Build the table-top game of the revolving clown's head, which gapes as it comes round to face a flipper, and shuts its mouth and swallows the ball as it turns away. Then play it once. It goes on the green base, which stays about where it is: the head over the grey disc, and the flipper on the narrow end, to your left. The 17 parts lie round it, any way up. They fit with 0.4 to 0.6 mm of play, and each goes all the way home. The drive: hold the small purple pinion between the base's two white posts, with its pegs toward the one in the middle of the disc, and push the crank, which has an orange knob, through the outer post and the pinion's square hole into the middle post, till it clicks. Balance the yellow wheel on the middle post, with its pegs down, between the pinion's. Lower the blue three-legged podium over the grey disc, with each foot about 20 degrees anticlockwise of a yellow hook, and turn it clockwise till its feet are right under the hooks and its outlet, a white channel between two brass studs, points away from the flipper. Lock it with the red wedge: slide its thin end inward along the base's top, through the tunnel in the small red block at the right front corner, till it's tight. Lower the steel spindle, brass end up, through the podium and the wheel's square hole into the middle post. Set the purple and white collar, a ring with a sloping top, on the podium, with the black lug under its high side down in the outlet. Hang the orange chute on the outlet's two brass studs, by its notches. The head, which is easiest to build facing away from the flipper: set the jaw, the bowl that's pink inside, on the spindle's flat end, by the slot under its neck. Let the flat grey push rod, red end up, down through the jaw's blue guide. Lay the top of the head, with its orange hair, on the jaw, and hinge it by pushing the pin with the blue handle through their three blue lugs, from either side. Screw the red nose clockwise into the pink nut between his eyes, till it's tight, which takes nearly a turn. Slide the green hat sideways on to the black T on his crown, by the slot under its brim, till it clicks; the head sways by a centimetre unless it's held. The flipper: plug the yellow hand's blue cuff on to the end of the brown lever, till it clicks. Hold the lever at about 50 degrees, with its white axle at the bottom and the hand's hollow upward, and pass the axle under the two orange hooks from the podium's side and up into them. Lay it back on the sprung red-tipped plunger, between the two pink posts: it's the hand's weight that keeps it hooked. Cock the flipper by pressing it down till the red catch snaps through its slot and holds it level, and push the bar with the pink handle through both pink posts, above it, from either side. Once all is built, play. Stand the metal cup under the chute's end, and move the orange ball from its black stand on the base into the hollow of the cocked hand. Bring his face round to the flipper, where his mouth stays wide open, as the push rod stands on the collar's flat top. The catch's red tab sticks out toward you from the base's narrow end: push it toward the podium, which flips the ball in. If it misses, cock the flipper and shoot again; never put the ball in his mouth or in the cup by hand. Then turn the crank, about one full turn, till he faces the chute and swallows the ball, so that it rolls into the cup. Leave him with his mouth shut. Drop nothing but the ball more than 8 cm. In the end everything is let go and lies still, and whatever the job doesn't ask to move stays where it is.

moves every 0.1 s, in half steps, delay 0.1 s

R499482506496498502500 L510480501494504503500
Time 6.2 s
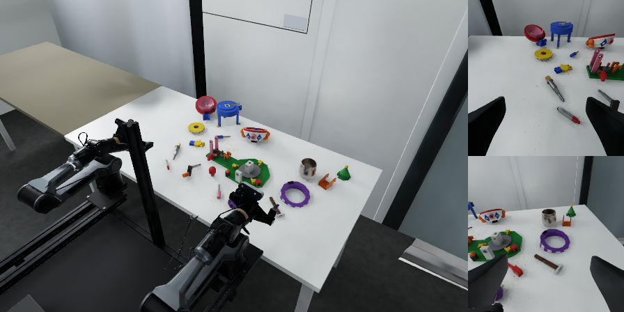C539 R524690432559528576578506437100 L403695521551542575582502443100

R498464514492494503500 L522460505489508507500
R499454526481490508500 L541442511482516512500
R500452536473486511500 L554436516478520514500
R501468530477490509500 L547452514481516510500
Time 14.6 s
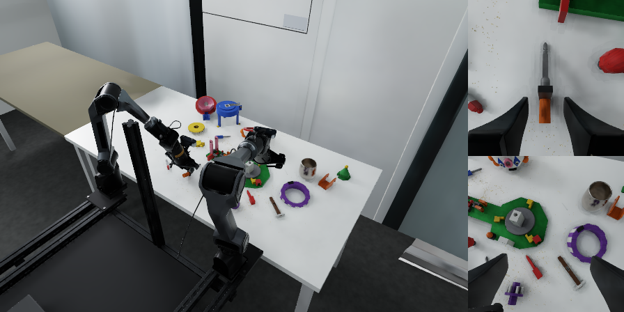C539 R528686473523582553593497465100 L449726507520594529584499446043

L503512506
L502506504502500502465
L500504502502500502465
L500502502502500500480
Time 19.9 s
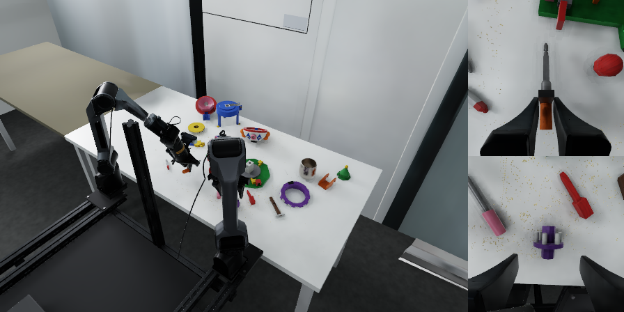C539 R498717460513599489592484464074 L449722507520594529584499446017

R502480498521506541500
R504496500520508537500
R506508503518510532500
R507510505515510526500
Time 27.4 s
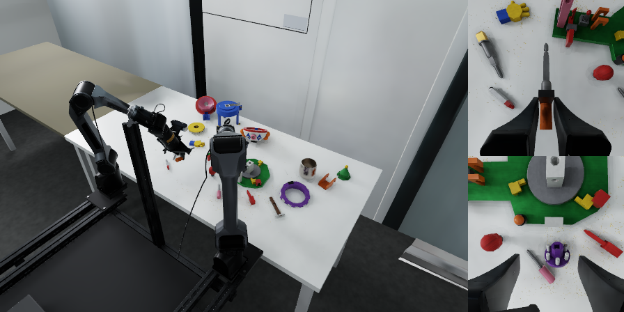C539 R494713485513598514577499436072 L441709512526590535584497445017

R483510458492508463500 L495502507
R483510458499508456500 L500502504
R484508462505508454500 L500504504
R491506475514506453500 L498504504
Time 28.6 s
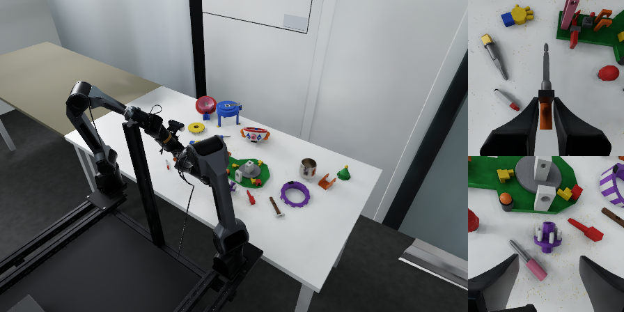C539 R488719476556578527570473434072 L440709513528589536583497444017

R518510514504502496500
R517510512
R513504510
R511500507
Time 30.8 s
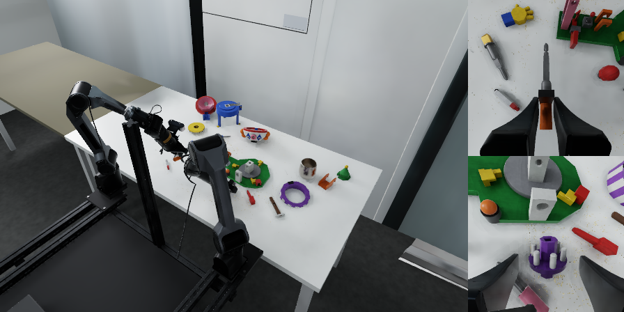C539 R496727481558577527567473431072 L440709513528589536583497444017

R506512503
R508514503
R506512501
R504506500500500500464
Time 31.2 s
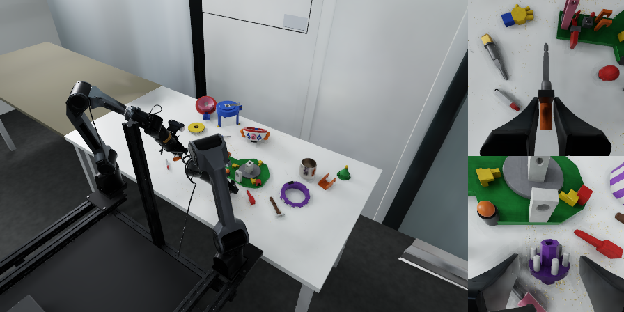C539 R497729482558577527567474431072 L440709513528589536583497444017

R502504498500500500464
R502502496500500500479
R500502496498498500489
R500502496498498500489
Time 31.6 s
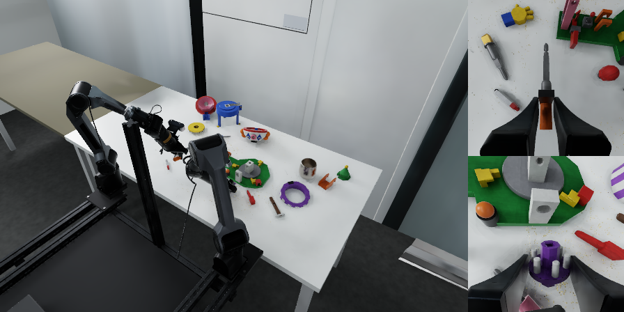C539 R497729482558577528567474431048 L440709513528589536583497444017

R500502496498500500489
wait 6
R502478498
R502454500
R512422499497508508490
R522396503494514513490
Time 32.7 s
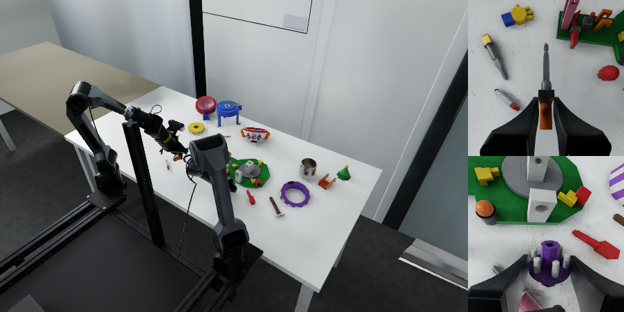C539 R497726481557578525568473432048 L440709513528589536583497444017

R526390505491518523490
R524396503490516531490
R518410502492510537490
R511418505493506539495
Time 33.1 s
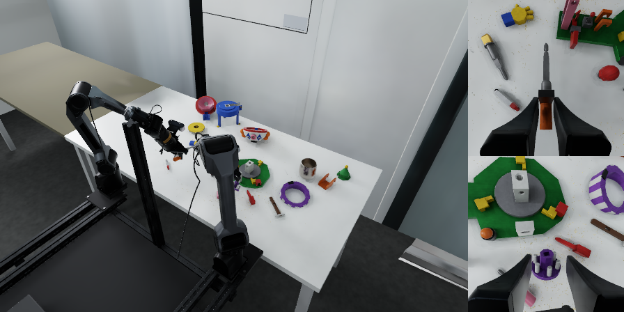C539 R502710481546587515565479427037 L440709513528589536583497444017

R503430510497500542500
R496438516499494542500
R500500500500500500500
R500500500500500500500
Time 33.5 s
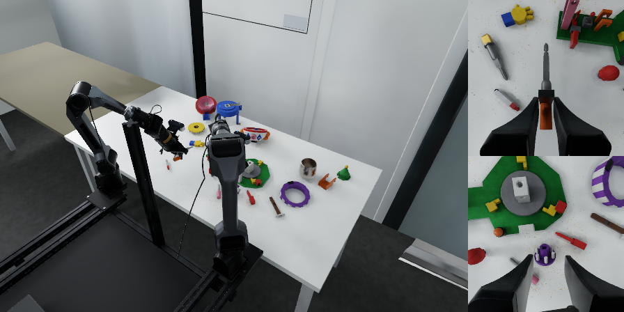C539 R503703482529595512567489427036 L440709513528589536583497444017

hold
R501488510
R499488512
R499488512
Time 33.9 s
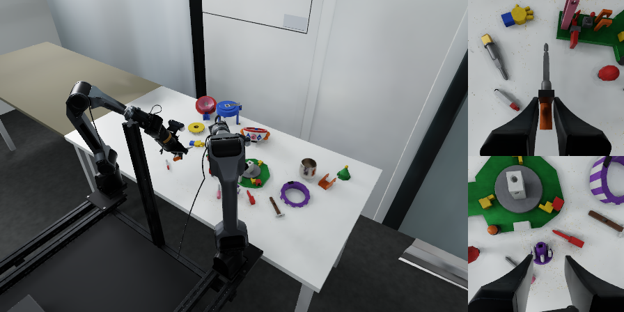C539 R503705480530595510567486427036 L440709513528589536583497444017

R499486512
R487472507504500496500
R476460499503502492500
R461482485505502478537
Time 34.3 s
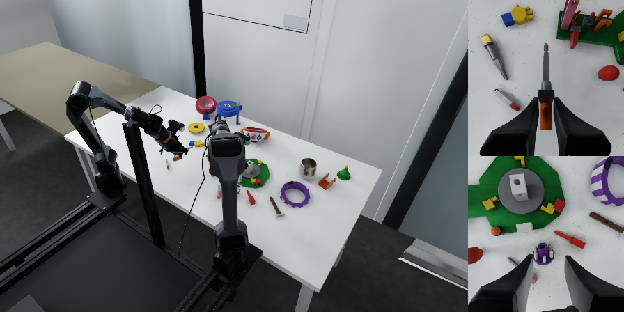C539 R502703481531595510567486427036 L440709513528589536583497444017

R454506477506504468537
R454530477513502461522
R460544479517500462500
R477534487513500471500
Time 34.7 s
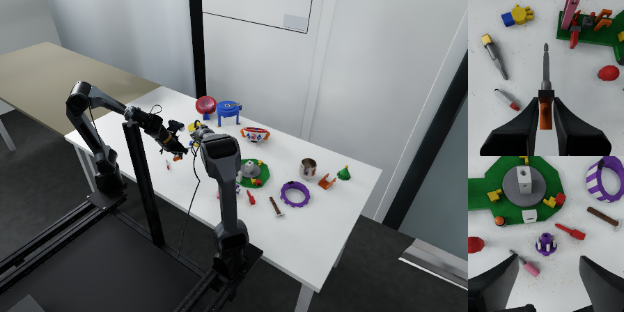C539 R493706477547587515563478426072 L440709513528589536583497444017

R488536499516496480500
R495538505516494484500
R497542508516494486500
R495534507512494487500
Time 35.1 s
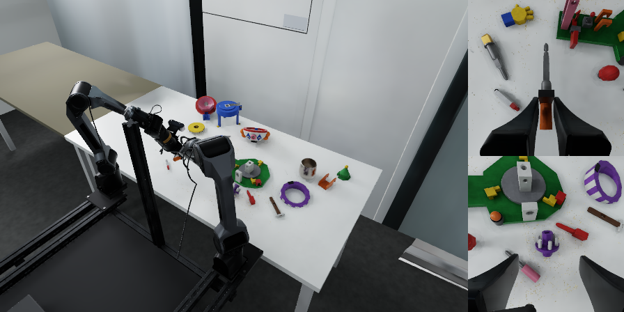C539 R492712476556580522562477425072 L440709513528589536583497444017

R501526506509496493500
R507520507504496496500
R509518505
R511516505
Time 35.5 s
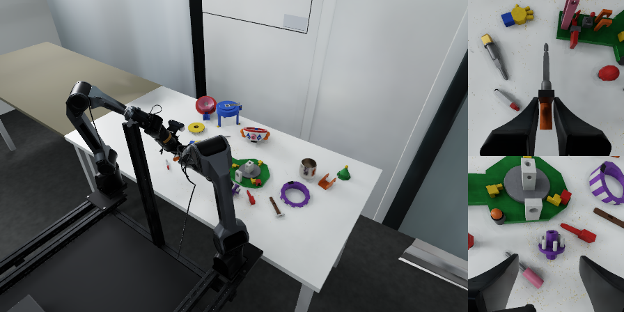C539 R492716477557579525564478426072 L440709513528589536583497444017

R514516504
R514516504
R512514503
R510510503
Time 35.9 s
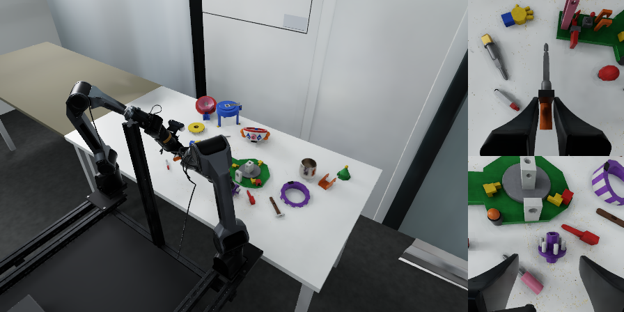C539 R493718478556579525564478426072 L440709513528589536583497444017

R506506503
R504504500
R504504500
R504502500
R504502500
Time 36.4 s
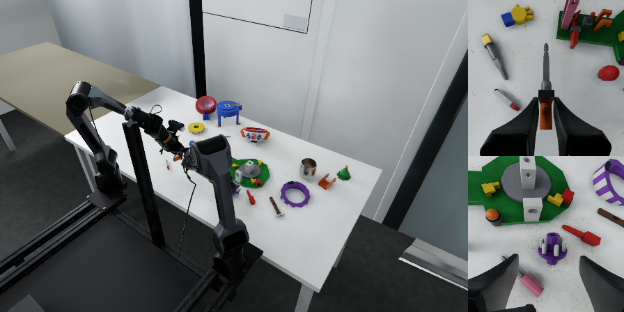C539 R494719478557578526564478426072 L440709513528589536583497444017

R504502500
hold
hold
hold
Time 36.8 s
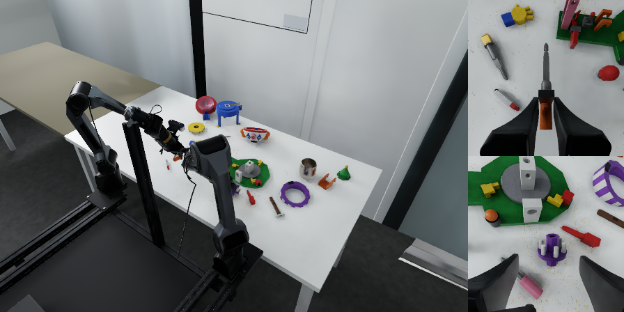C539 R494719478557578526564478426072 L440709513528589536583497444017

hold
R510516499
R518530498498500498500
R520532498
R518528502
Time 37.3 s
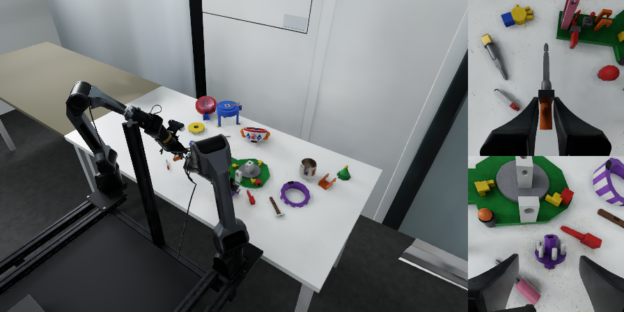C539 R497723477558578525563476426072 L440709513528589536583497444017

R515522506
R513520508
R511516507
R507512505
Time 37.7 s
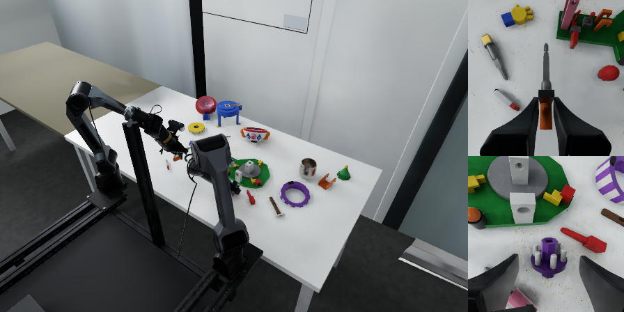C539 R499726478558578525563476426072 L440709513528589536583497444017

R507510505
R510512503
R510514503
R508510503
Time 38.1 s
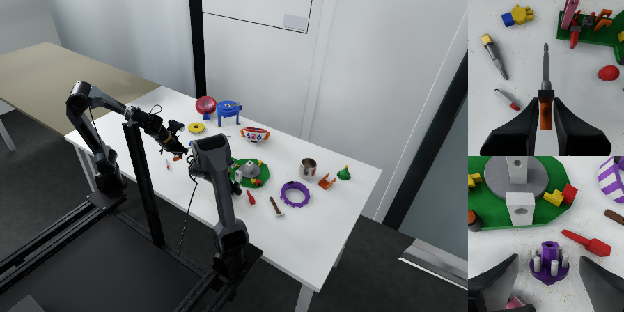C539 R501728479558578525564476426072 L440709513528589536583497444017

R504506502500500500463
R502502502500500500463
R500500500500500500478
R500500500500500500489
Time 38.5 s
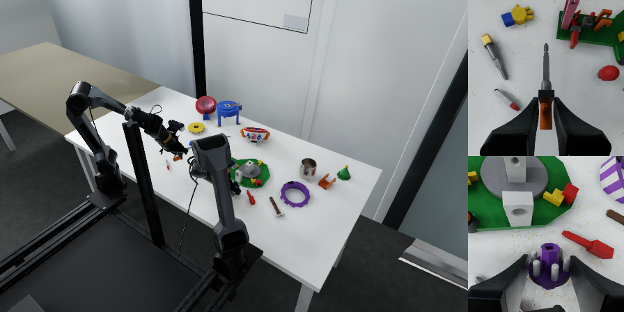C539 R501729479558578525564476427048 L440709513528589536583497444017

R500500500500500500489
R500500500500500500489
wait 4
R500492500
R500486500
R500480500
R500476500
R502478500
R502482500
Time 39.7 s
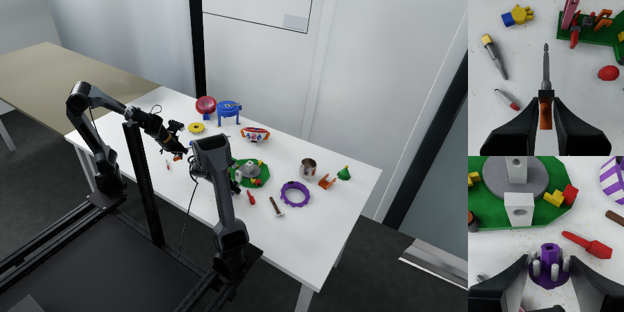C539 R501728479557578525564476427048 L440709513528589536583497444017

R502484502
R502486502
R502486502
R500486502
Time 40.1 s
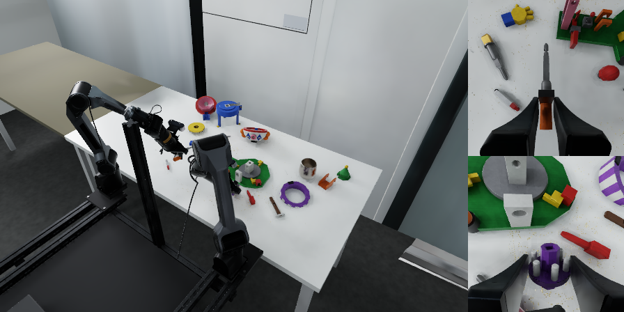C539 R501728479558578525564476427048 L440709513528589536583497444017

R500488502
R500492502
R500496502
hold
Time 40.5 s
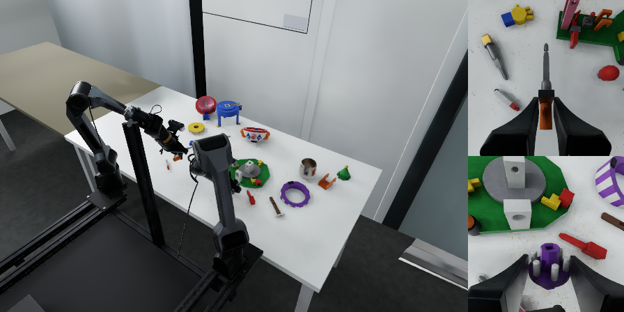C539 R501726479558578525564476427048 L440709513528589536583497444017

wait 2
R500484502
R502466502
R506446499496504504490
R513436493489508507490
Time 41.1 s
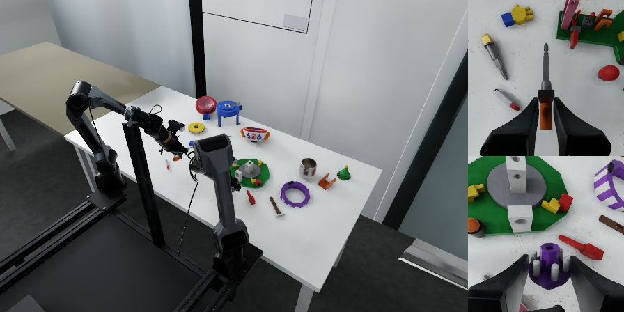C539 R501721480557578525563477426048 L440709513528589536583497444017

R516444488482510516490
R516458484477510524490
R512472487478508530490
R505480493480506534490
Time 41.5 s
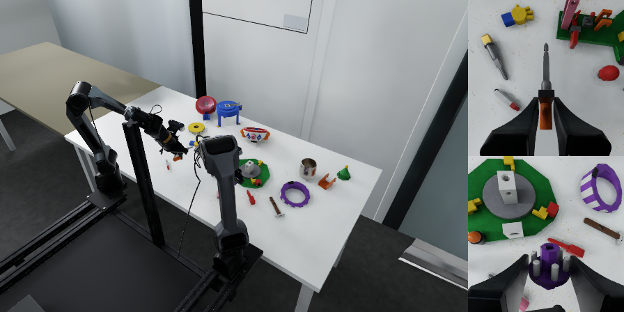C539 R504713478550586513561476424048 L440709513528589536583497444017

R498486500484500536490
R493486505487498539490
R491488511491494539490
R490490517495492540490
